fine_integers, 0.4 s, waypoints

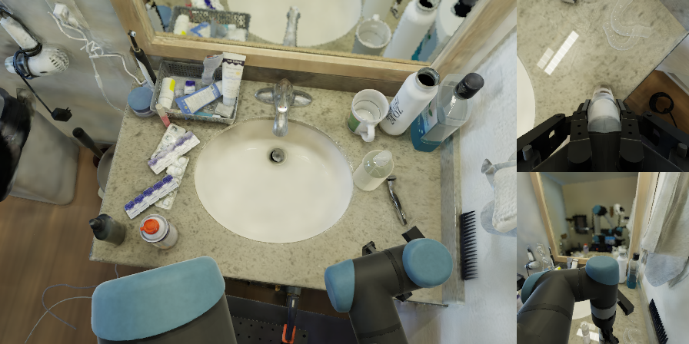R 270 -316 89, 0 0 -100, -76 -65 0, 33. Camera 186 -56 1014, 30 3 -95, 11 -99 0
27009,-31555,8909,-28509,13187,1,3308

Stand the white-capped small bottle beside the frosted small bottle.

27017,-31574,8449,-28508,13203,7,3
